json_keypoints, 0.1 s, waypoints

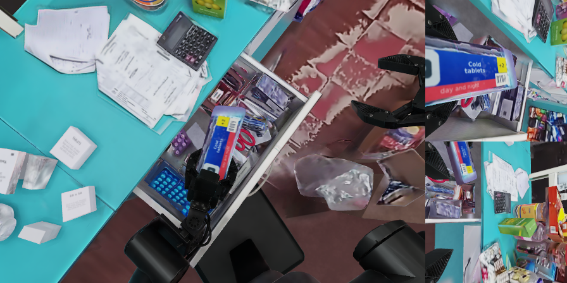R 266 -439 203, 75 32 -58, 38 -93 -2, 103. L 307 -118 -30, 50 -60 -63, -77 -64 0, 87. Camera 264 -71 753, 11 -8 -99, -54 -84 1
{"right": {"points": [176.1, -477.2, 272.5, 242.8, -382.1, 203.9, 289.4, -495.9, 201.9]}, "left": {"points": [247.5, -46.2, 44.9, 265.7, -152.3, -30.4, 348.1, -84.2, -30.5]}}

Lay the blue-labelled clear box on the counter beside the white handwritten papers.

{"right": {"points": [176.3, -477.4, 272.4, 243.2, -382.6, 203.8, 289.6, -496.5, 201.8]}, "left": {"points": [265.8, -29.2, 131.5, 302.5, -122.5, 57.8, 352.2, -79.9, 57.8]}}
